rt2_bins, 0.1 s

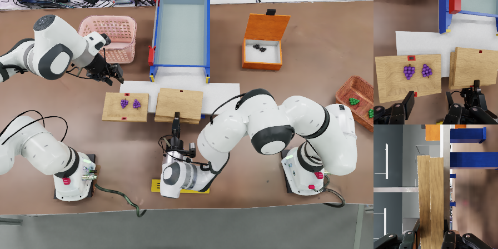R 188 44 147, 100 -9 0, 0 -1 -100, 33. L 264 278 336, -2 -34 -94, -5 -94 34, 51. Camera -304 -4 1267, 38 1 -93, -2 -100 -1

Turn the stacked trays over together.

0 128 128 137 127 132 127 254 128 128 128 128 128 128 107
